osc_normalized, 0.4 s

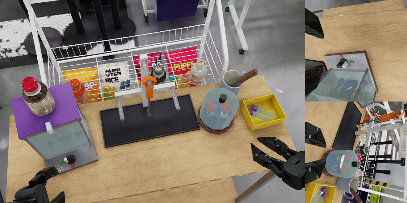R 412 -274 260, 79 38 -49, 43 -90 0, 26. L 419 313 174, 51 -30 -80, 85 8 51, 59. Camera 152 77 1088, 47 -8 -88, -17 -99 0

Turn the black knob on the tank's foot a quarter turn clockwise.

done
